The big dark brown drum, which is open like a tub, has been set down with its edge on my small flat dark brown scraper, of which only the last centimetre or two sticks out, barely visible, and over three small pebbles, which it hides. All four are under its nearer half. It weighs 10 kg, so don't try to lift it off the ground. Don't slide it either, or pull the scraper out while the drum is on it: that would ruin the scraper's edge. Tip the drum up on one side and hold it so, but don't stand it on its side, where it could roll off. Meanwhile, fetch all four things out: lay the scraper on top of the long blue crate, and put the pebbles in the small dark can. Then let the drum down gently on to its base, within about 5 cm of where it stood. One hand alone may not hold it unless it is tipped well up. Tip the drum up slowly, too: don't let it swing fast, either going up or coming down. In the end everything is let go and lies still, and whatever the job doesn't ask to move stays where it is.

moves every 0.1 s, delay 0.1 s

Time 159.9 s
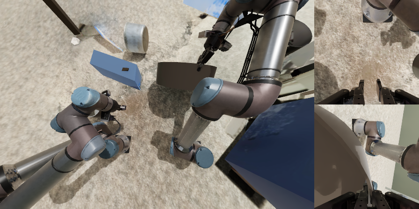C575 R551611329454546424499414448006 L431652284501600507400500509026

R500503502
R500503502
R500503502
R500504502 L504500501500502500500
R499504502 L513502506500506499500
R500504502 L529504512500514498500
R500503502 L549508519500522497500
R500503502 L569513525500531496500
R500503502 L589519528501539496500
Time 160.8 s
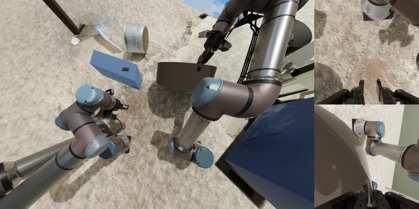C575 R551611329454546424499414448006 L439653287503600506402501521026

R500503502 L606526529501546495500
R500503502 L620535526502553494500
R499503502 L596529519502542495500
R500504502 L603536513502545494500
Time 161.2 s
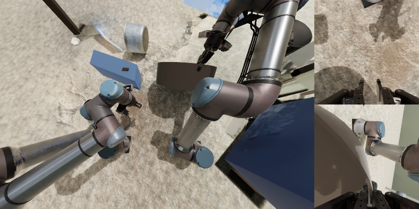C575 R551611329454546424499414448006 L464659294509599505417505556026

R500504502 L609544507503548494500
R500504502 L620554500504554493500
R500503502 L597545497503544494500
R500503502 L599552490504546494500
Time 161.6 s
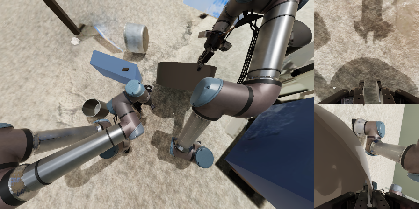C575 R551611329454546424499414448006 L489670296515599502446506584026

R500503502 L598557483504547493500
R500503502 L600564476505550493500
R499504502 L598569470505550492500
R499504502 L589568466505548492500
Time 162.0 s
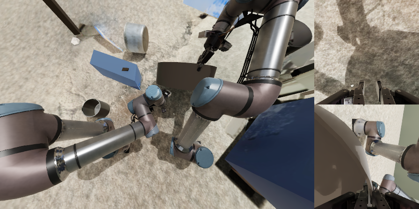C575 R551611329454546424499414448006 L510681293520598499477506597026

R500504502 L576563466505542493500
R500504502 L560553469504535494500
R500503502 L543540476503526495500
R500503502 L527526484502517497500
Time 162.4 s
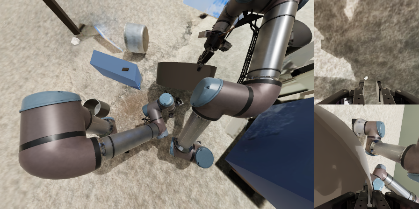C575 R551611329454546424499414448006 L530698284525597494516502599026

R500503502 L515515490501510498500
R500504502 L508507495501505499500
R500503502 L504503497
R500504502 L502501499
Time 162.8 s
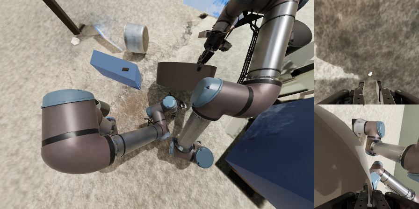C575 R551611329454546424499414448006 L534701282526596493524500597026

R500503502
R500503502
R499503502
R499503502
R499504502 L499501500
R500504502 L499502500
R500504502 L498503500
R500504502 L498504500
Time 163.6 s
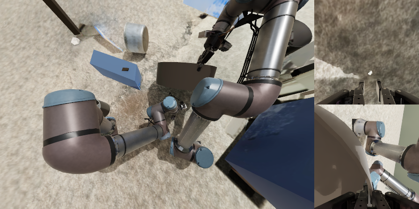C575 R551611329454546424499414448006 L534702282526596494524500597026

R500503502 L498505500
R500503502 L498505501
R500503502 L498504501
R500503502 L498504501
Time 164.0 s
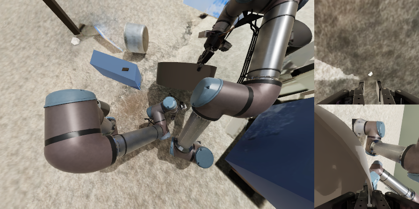C575 R551611329454546424499414448006 L534703282526596494524500597026

R500503502 L498504501
R499504502 L498504500
R499504502 L497504500
R500504502 L497504500
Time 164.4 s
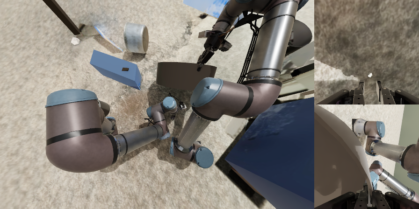C575 R551611329454546424499414448006 L534703282526596494524500597026

R500503502 L497504501
R500503502 L498504501
R500503502 L498504501
R500503502 L498504500
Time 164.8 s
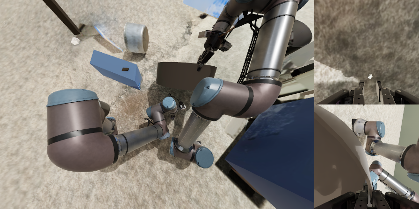C575 R551611329454546424499414448006 L533704282526596494524500597026

R500504502 L498504500
R500504502 L498504500
R500504502 L498505500
R499503502 L498505501
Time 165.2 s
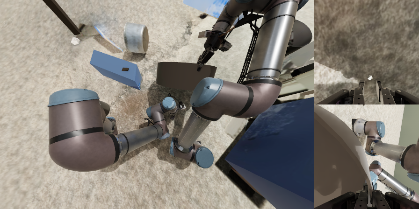C575 R551611329454546424499414448006 L533705282526596494524500597026

R499503502 L498504501
R500503502 L498504501
R500503502 L498504500
R500504502 L497504500
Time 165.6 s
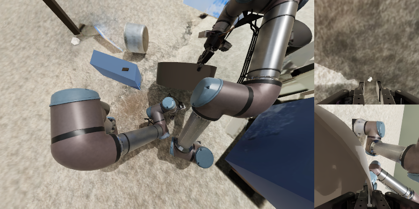C575 R551611329454546424499414448006 L533706283526596494524500597026

R500504502 L497504500
R500503502 L497504500
R500503502 L498505500
R500503502 L498504500
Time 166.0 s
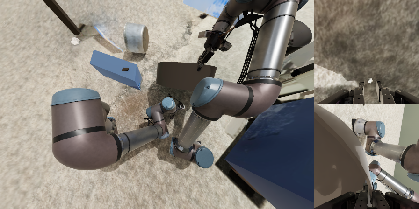C575 R551611329454546424499414448006 L532707283526596494524500597026

R499503502 L499504500
R499503502 L499503500
R500504502 L499503500
R500504502 L499503500
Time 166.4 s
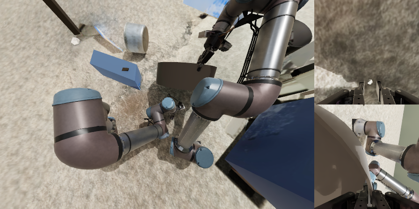C575 R551611329454546424499414448006 L532708283526596494524500597026

R500504502 L500503500
R500503502 L500504500
R500503502 L500504500
R500503502 L500503500
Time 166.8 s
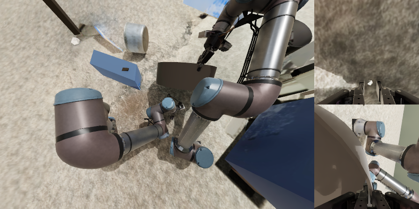C575 R551611329454546424499414448006 L532708283526596494524500597026

R500503502 L500503500
R500503502 L500503500
R500504502 L500503500
R499504502 L500503500
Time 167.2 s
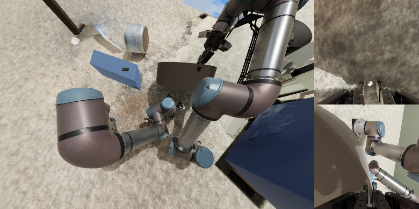C575 R551611329454546424499414448006 L532709283526596494524500597026

R499504502 L500503499
R500503502 L500500500
R500503502
R500503502 L499499500
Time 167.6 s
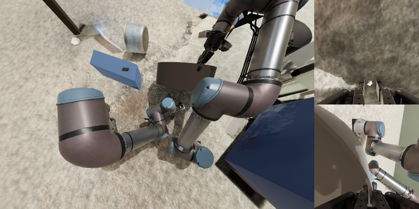C575 R551611329454546424499414448006 L533709283526596494524500597026

R500503502 L499498500
R500504502 L499497500
R500504502 L498496500
R500503502 L499496500
R500503502 L500496500
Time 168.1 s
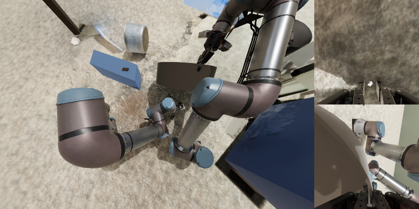C575 R551611329454546424499414448006 L532709283526596494524500597026

R499503502 L500497500
R499503502 L500498500
R500504502
R500504502
R500504502
R500503502
R500503502
R500503502
R500503502
R499504502 L500502500
R499504502 L500504500
R500503502 L500504500
R500504502 L500504500
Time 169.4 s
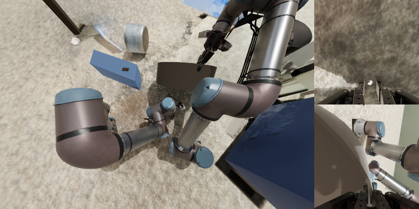C575 R551611329454546424499414448006 L533708283526596494524500597026

R500503502 L499503500500500499474
R500503502 L499503500500500499474
R500503502 L499502500500500500474
R500503502 L499502500
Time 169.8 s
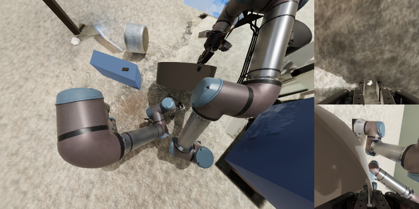C575 R551611329454546424499414448006 L533709283527596494524500597012

R500504502 L499501500500500500489
R499504502 L499501500500500500491
R499504502 L499501500500500500491
R500503502 L499501500500500500491
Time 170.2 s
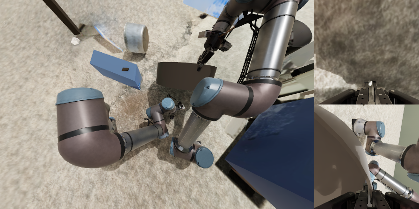C575 R551611329454546424499414448006 L533709283527596494524500597009

R500503502
R500503502
R500503502
R500504502
R500504502 L492486498
R500504502 L485472496
R500503502 L475453493
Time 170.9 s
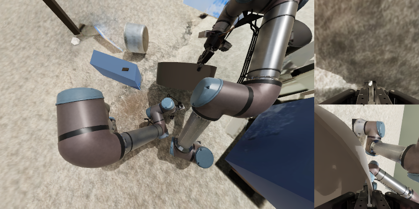C575 R551611329454546424499414448006 L531708282527596493524500597009

R500503502 L469436492
R499503502 L464428491
R499503502 L461423490
R499503502 L462425490
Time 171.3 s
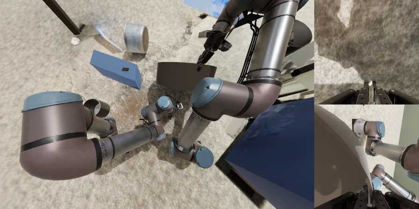C575 R551611329454546424499414448006 L524693281527596494524500597009

R500504502 L464429490
R500504502 L473447492
R500504502 L481465495
R500503502 L489479497
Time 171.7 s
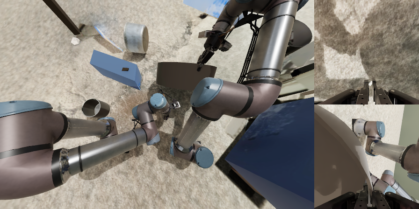C575 R551611329454546424499414448006 L517679279527596493524500597009

R500503502 L495488499
R500503502 L498493499
R500503502 L500495500
R500504502 L500496500
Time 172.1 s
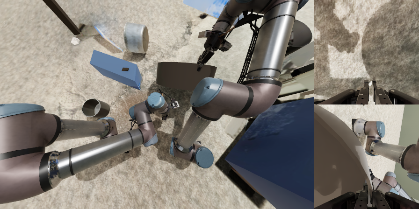C575 R551611329454546424499414448006 L515676278527596493524500597009

R499504502 L501498500
R499503502
R500503502
R500503502
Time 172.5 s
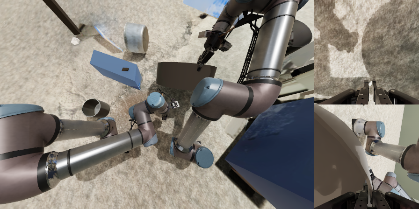C575 R551611329454546424499414448006 L515675278527596494524500597009

R500504502
R500503502 L498501503500499501491
R500503502 L491501512499495501491
R500504502 L479500526499489502491
R500504502 L463500543498481503491
R500504502 L445498558498474504491
R500503502 L426497571498466505491
R499503502 L407495579497459505491
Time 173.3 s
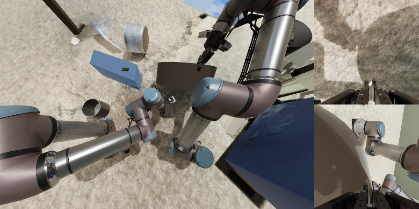C575 R551611329454546424499414448006 L506675289525597496508502600009

R499503502 L387495583496452506491
R500503502 L407496564497462505491
R500504502 L393495561496458505491
R500504502 L379495556496454505491
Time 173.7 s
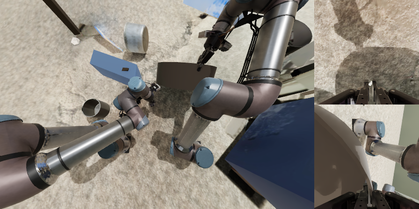C575 R551611329454546424499414448006 L485674306522598502476504597009

R500504502 L401496542497462504491
R500503502 L382495539496456504491
R500503502 L367494531495451505491
R500503502 L390496521496460504491
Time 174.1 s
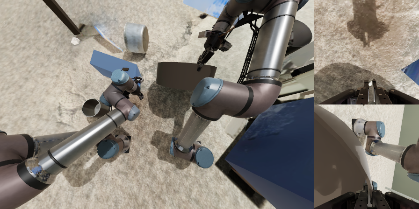C575 R551611329454546424499414448006 L456673319516599506441505580009

R499503502 L374495513495455504491
R499503502 L363494502495451504491
R500504502 L390495498496460503491
R500504502 L378494487495455503491
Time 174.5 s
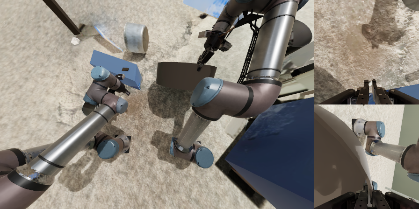C575 R551611329454546424499414448006 L429672322511599507418505557009

R500504502 L374494475495452503491
R500503502 L399495477496462503491
R500503502 L393494466495458503491
R500503502 L394494456495457503491
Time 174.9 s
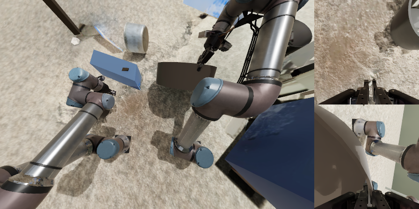C575 R551611329454546424499414448006 L398670318506600506402504520009

R500503502 L392494446495454502491
R499503502 L396494439495454502491
R499504502 L407494437495457502491
R500504502 L422495440495462502491
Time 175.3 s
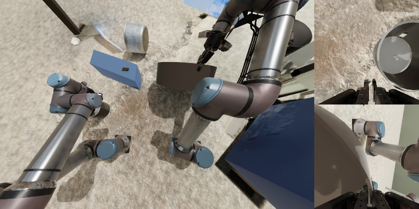C575 R551611329454546424499414448006 L373669306502600503402503482009

R500503502 L439496448496469501491
R500504502 L457497461497478501491
R500503502 L473498474498486500491
R500503502 L484499485499492500491
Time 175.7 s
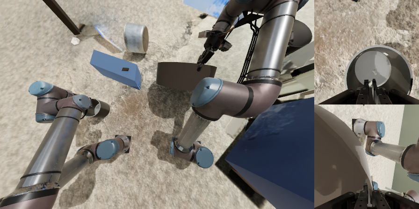C575 R551611329454546424499414448006 L359668294501600500409501459009

R500503502 L492499492499496500491
R500504502 L496499496
R499504502 L498499498
R499503502 L499500498
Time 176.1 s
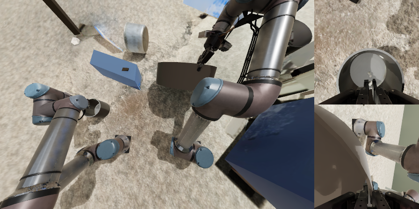C575 R551611329454546424499414448006 L357668292501600500410500457009

R500503502
R500503502
R500504502
R500504502
R499504500 L500506500
R499505499 L500512500
R499505496501501500495 L500517501
R499506495 L500521501
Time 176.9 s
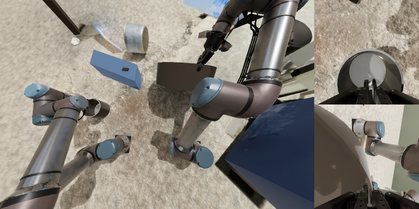C575 R551611329454546424499414448006 L357669292501600499410500456009

R499507493503501500494 L500523501
R499507492503501500494 L501524501
R498508490504501500494 L501525501
R498508489504501500494 L501525501
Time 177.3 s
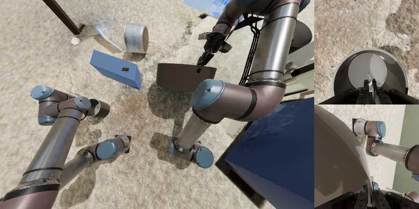C575 R551611327454547425499415447006 L357674292501600499410500456009

R498509488505501500494 L501525501
R497510486505501500494 L501525501
R497510485505501499494 L500525501
R497510485506501499494 L500525501
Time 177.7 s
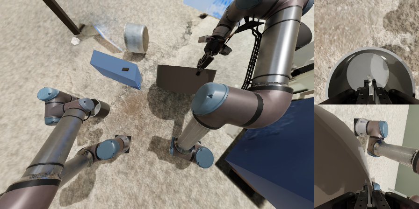C575 R551613323454550427498417444006 L357680292501600499410500456009

R497511485506501499494 L500525500
R497511485506501500494 L500525500
R497511485506501500494 L501526500
R497511485506501500494 L501526500
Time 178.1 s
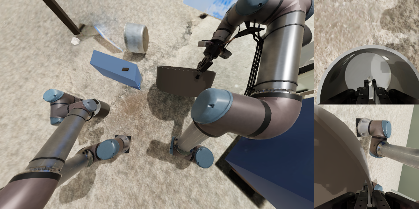C575 R550615319454554430497420440006 L357686293501600499410500456009

R497511485505501500494 L501525500
R497511485505501500494 L500525500
R497510486505501500494 L500525500
R497510487505501500494 L500525500
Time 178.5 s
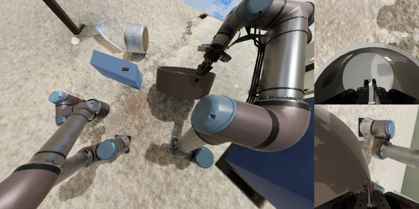C575 R549617315454557432497422437006 L357692292501600499410500456009

R497508490504501500494 L500525500
R498507492503501500494 L500525500
R498505496 L500519500500500500517
R499504498 L501514500500500500517
